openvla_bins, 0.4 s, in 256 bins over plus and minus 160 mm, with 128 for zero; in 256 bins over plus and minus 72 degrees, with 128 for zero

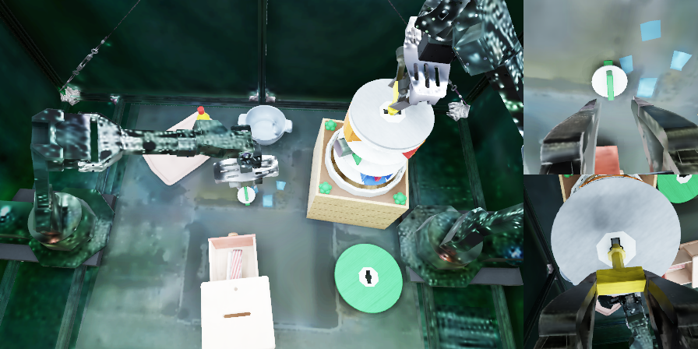R 239 -137 617, 1 42 91, -11 90 -42, 42. L -37 29 922, 0 41 91, 99 -13 6, 31. Camera 927, 1 -41 -91

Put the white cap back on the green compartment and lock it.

128 128 128 128 128 128 0 126 132 135 128 128 128 122
